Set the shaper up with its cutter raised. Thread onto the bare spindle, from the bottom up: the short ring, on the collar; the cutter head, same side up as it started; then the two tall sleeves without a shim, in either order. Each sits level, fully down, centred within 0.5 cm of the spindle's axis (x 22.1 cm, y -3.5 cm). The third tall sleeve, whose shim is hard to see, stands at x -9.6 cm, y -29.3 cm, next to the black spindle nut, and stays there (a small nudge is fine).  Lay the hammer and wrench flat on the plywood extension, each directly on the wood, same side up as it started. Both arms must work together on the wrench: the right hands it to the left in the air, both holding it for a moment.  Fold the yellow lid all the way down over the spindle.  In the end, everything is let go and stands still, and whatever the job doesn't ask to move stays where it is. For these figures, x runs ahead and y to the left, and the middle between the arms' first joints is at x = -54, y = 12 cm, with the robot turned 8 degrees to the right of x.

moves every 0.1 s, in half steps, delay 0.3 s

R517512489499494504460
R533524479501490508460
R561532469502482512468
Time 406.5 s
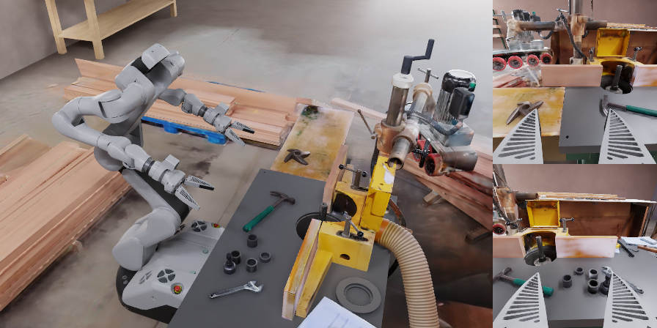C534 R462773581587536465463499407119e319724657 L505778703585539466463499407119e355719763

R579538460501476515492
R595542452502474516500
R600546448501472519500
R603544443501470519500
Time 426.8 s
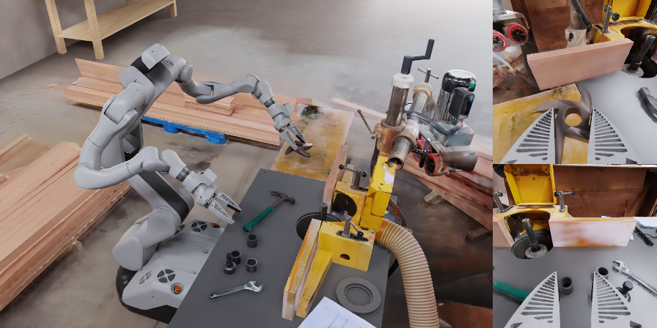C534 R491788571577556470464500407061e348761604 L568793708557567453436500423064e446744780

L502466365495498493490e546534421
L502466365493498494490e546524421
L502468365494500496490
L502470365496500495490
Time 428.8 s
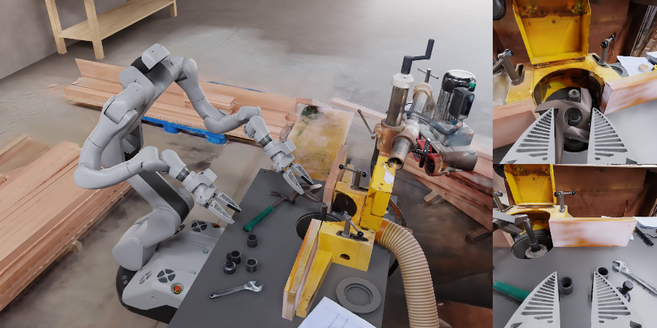C534 R491788571577556470464500407061e348761604 L564782609564559450438500421064e472754717

hold
hold
hold
hold
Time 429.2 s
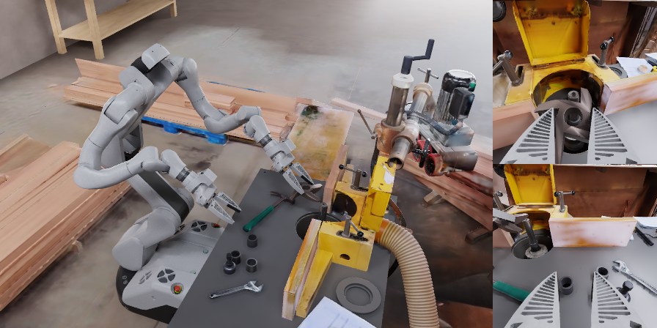C534 R491788571577556470464500407061e348761604 L564781608564558450438500421064e472754717

L518502485
L538506471
L554506461
L561502463
L550500469
L544498473
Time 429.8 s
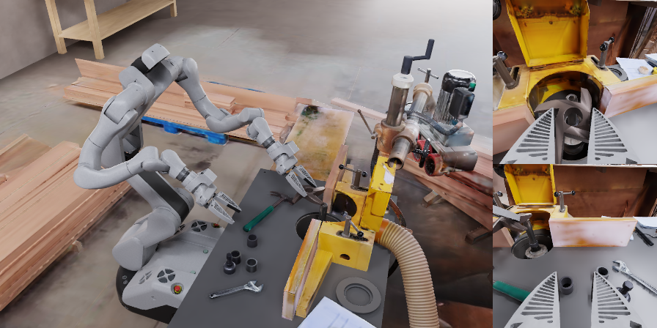C534 R491788571577556470464500407061e348761604 L568782604563559449438499422064e475751715

L539502477
L528500483
L518504491
L511512496e511488500
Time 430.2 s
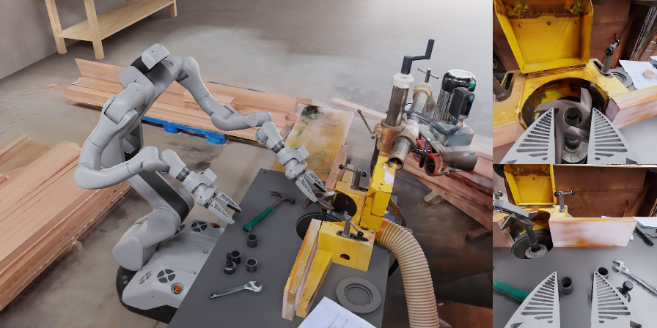C534 R491788571577556470464500407061e348761604 L577784597563558449438500422064e481744710

L508518499e508492504
L510518505
L508512504
L504510501504500505490
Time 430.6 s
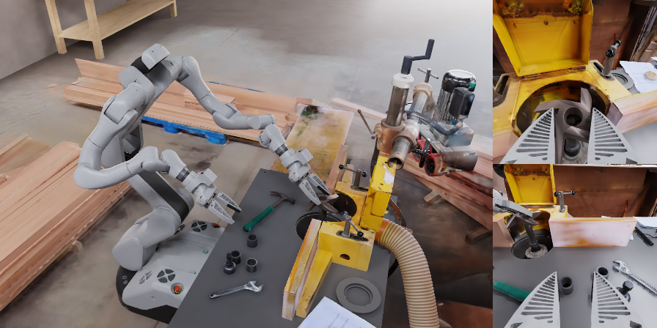C534 R491788571577556470464500407061e348761604 L580785595564558449438500422064e483741709

L504512501507500508490
L502510499505500509490
L502510499505500509490
L502512499508500510490
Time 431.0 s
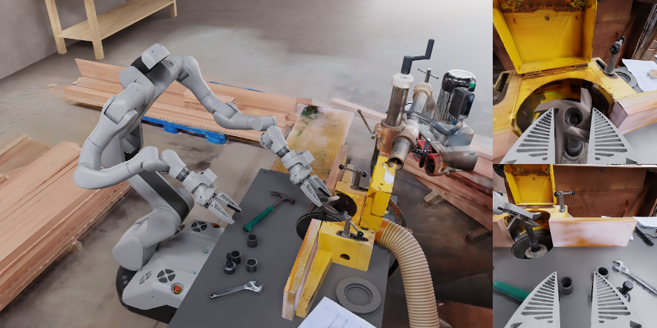C534 R491788571577556470464500407061e348761604 L581787595563560451438500421064e485739708

L502508499508500510490
L500504500504502505490
hold
L499504503
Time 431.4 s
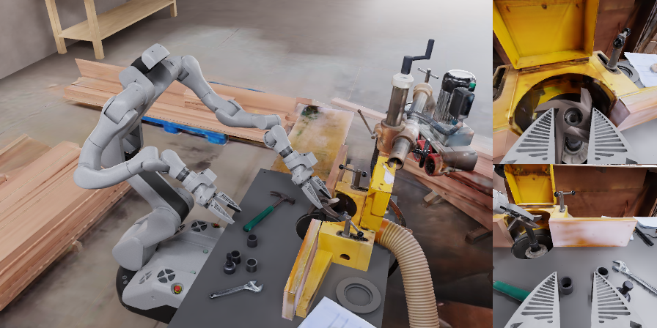C534 R491788571577556470464500407061e348761604 L582790595559566454439500421064e487734704

hold
hold
L497512503
L497522503
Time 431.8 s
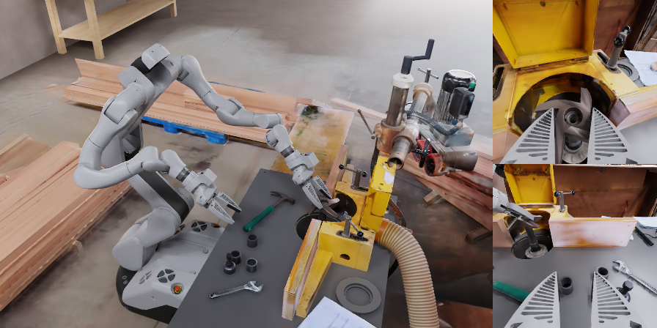C534 R491788571577556470464500407061e348761604 L582790594558567454438500421064e488732703

L499540503
L499552503
L499556503
L499558503
L497558503
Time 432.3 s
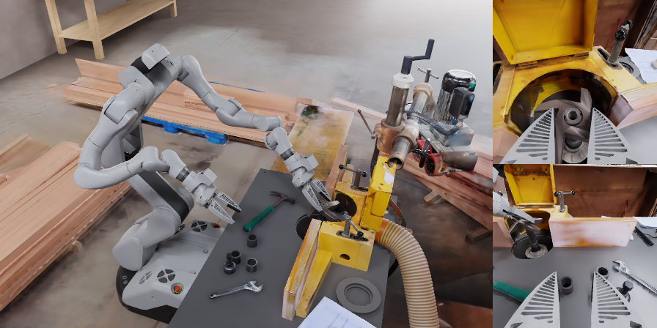C534 R491788571577556470464500407061e348761604 L582794594558567454438500422064e488733703

L497554503
L499536503
L499532503
L499534503
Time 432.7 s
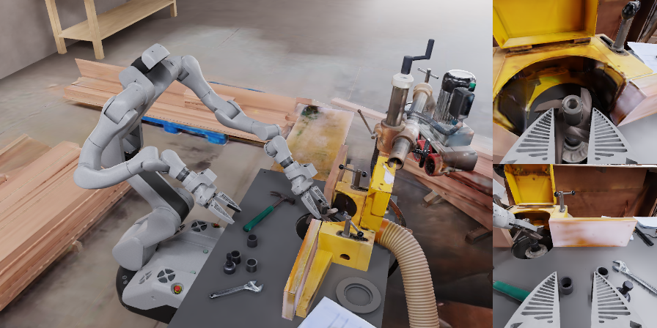C534 R491788571577556470464500407061e348761604 L582804594558567454438500422064e487735703

L499532503
L499524503
L499520503
L499520503
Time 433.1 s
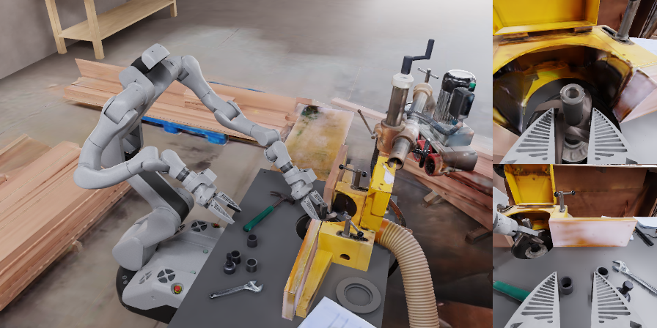C534 R491788571577556470464500407061e348761604 L582810594558567453438499422064e486735702

L499518503
L499514503
L498514501
L498514501
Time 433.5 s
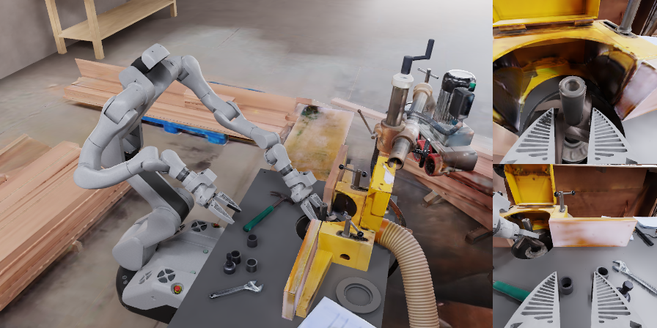C534 R491788571577556470464500407061e348761604 L582814594558567453438499422064e486735702

L498514501
L498512501
L499508503
L499504503
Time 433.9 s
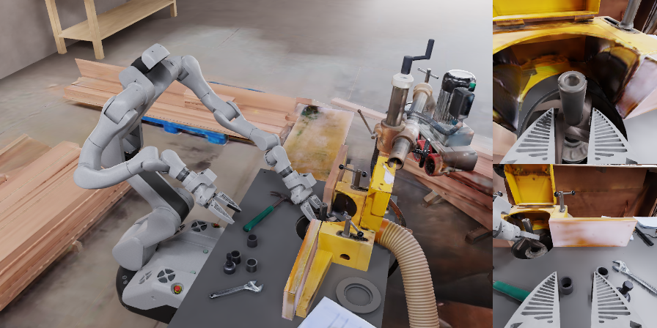C534 R491788571577556470464500407061e348761604 L582816594558567454438499421064e486734701

L498504501
L498504501
L499504503
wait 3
L498502501500500500521
L498502501500500500521
L499504503501500502519
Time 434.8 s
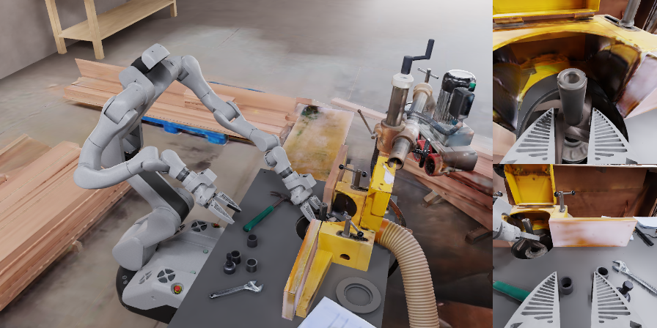C534 R491788571577556470464500407061e348761604 L582816594558567454438499422064e486734701

L499506504
L499504503
hold
hold
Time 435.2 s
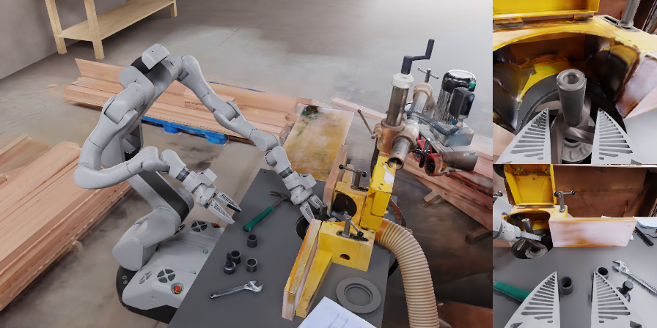C534 R491788571577556470464500407061e348761604 L582816594558567453438499422083e486734701

L497478503
L495452504
L474430522
L451422541
L434438558506512498500
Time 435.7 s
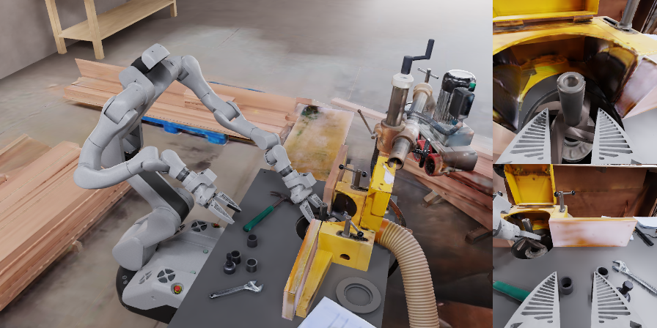C534 R491788571577556470464500407061e348761604 L581813594558567454438499422083e485735702

L423454564510522498500
L440484563514534497500
L455508553516544496500
L473518555519546495500
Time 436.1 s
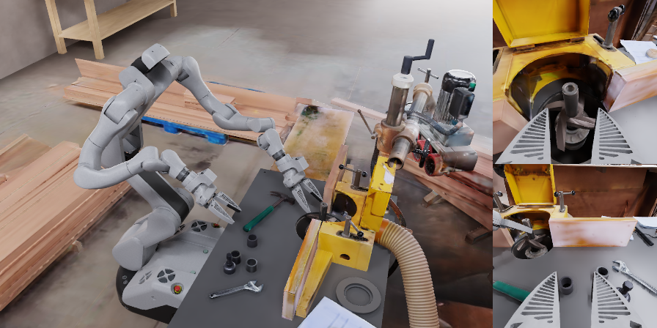C534 R491788571577556470464500407061e348761604 L571798602556568452434501425083e483742713

L483510553519544495500
L490502548517544494462
L494500547516544492462
L494498547516544492481
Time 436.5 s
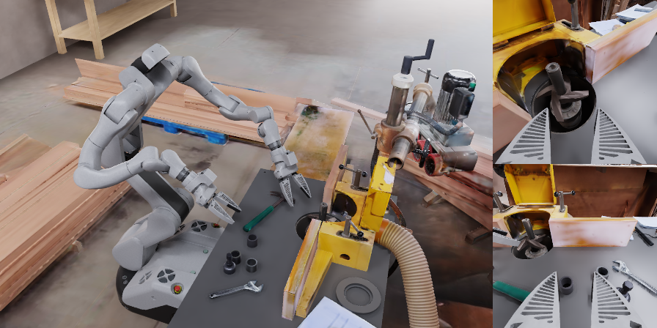C534 R491788571577556470464500407061e348761604 L558801610539573444413508451083e489736730

L494496541514544493500
L493496539514544493500
L490498538514544493500
L485498535514546493500
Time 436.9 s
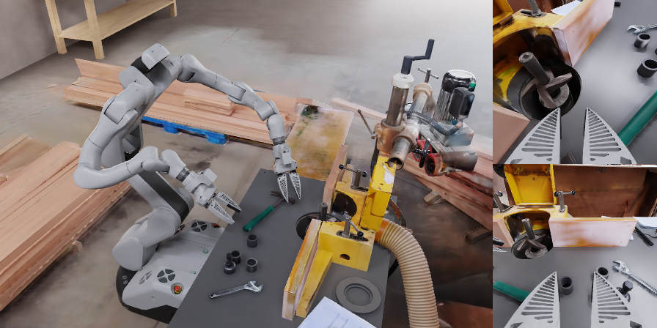C534 R491788571577556470464500407061e348761604 L551804619521580443402514484043e496720739

L483500534515546494500
L481502535515546494500
L481504535515546494500
L478506534515546494500
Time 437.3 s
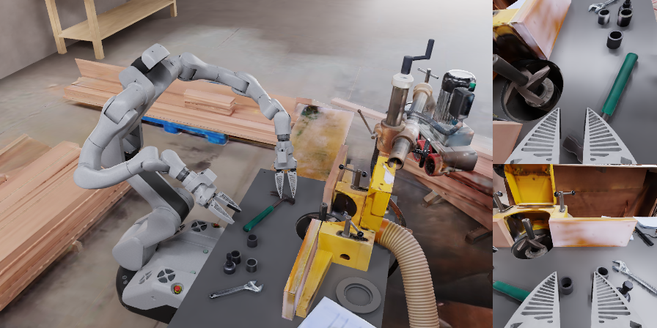C534 R491788571577556470464500407061e348761604 L545807627505586449403517520044e500710740

L477506530513544495500
L480506522509534497500
L485504518508526497500
L493502509506514498500
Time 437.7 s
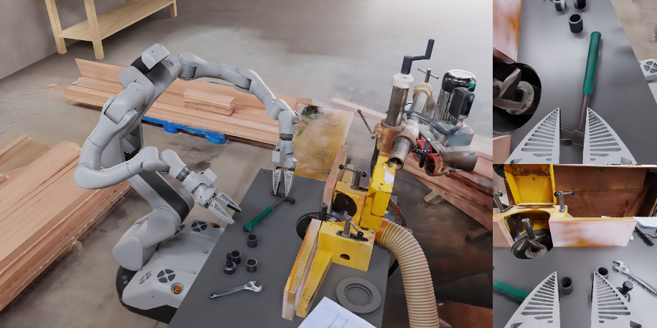C534 R491788571577556470464500407061e348761604 L539809634492591459416515552044e502704737

Le502488495
hold
L504496499
hold
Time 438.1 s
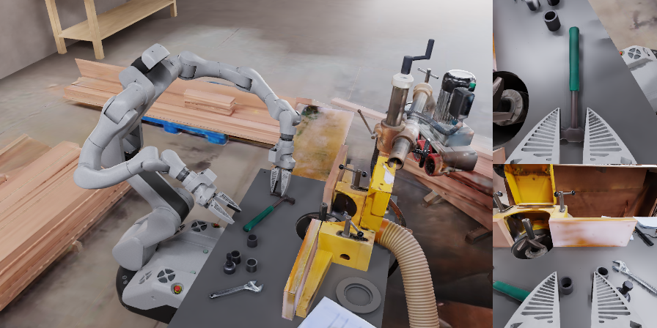C534 R491788571577556470464500407061e348761604 L536811638487593466425513564044e502702734

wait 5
L498520494
L497538491
L493532494
L494528496
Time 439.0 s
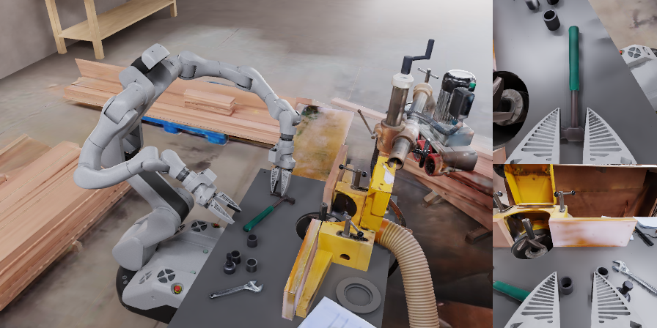C534 R491788571577556470464500407061e348761604 L537811637487593466425514564044e503702733

L498528494
L496528495
L496522495500498500500e502498489
L497518497e503494490
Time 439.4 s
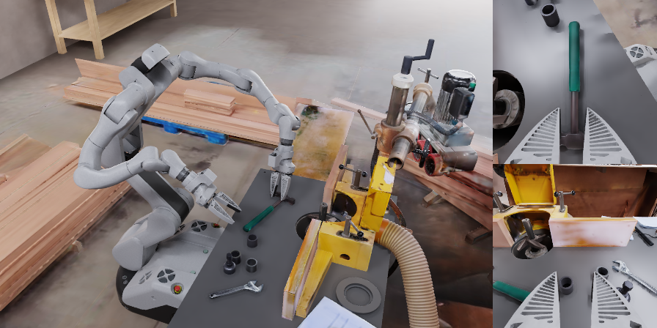C534 R491788571577556470464500407061e348761604 L536816636487593465425514564044e503704731

L504506494
L502506493
L497506497
L495508498
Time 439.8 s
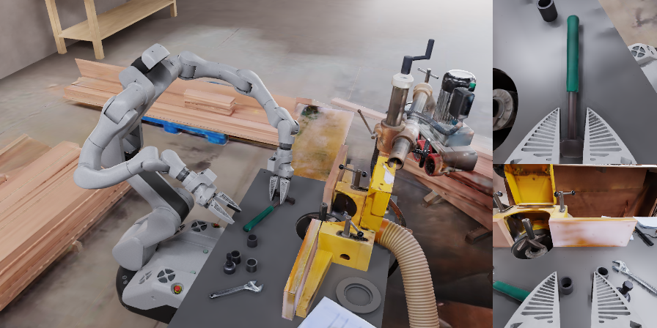C534 R491788571577556470464500407061e348761604 L536821635487593465424513564044e503705729

L496512495
L496514495
L495510498
L497506499
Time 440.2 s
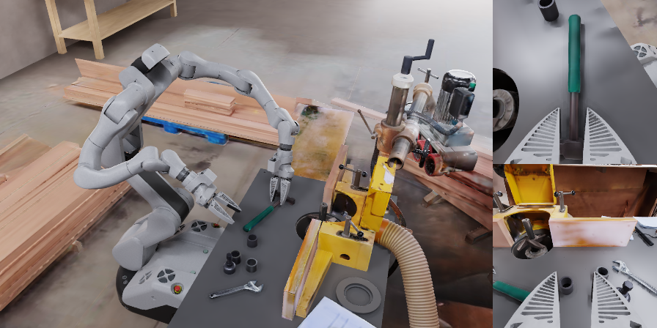C534 R491788571577556470464500407061e348761604 L536822634488593465424514563044e503705728

hold
hold
hold
hold
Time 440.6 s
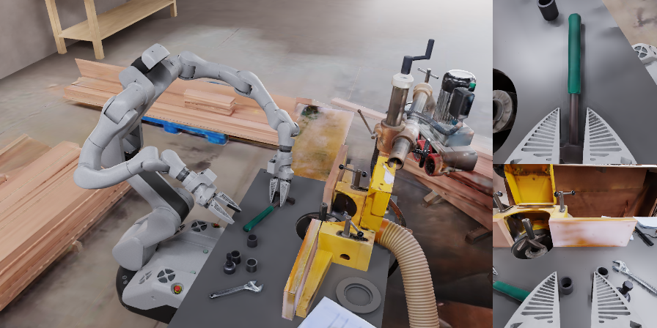C534 R491788571577556470464500407061e348761604 L536823634487593465424514563044e502706727

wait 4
L501500502500500500460
L501500502500500500460
L501500502500500500476
L501500502500500500483
L500500500500500500483
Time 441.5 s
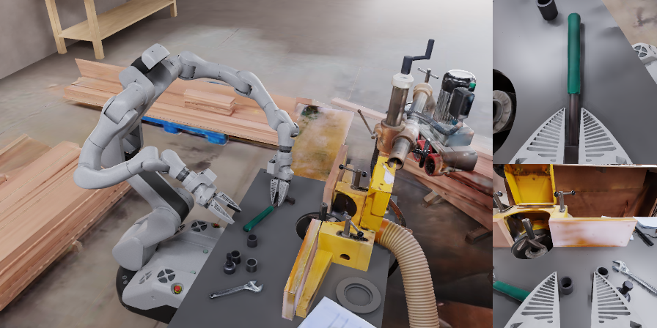C534 R491788571577556470464500407061e348761604 L535823634487593465424514564021e502706727

L500500500500500500483
L501476502
L501452502
L512442527499488498490
L522444554497474499490
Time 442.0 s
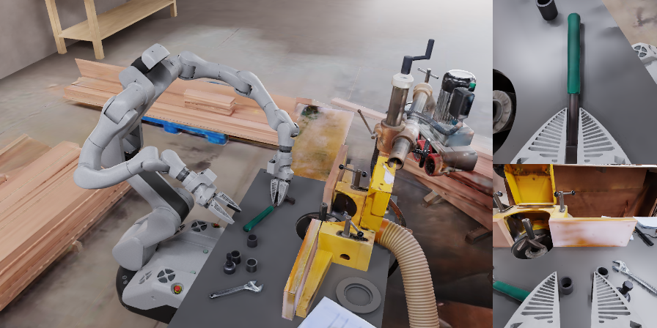C534 R491788571577556470464500407061e348761604 L535823634487593465424513564018e502705728

L534466592500462500490
L541482611500454500490
L540492620500450500490
L536494621498450501490
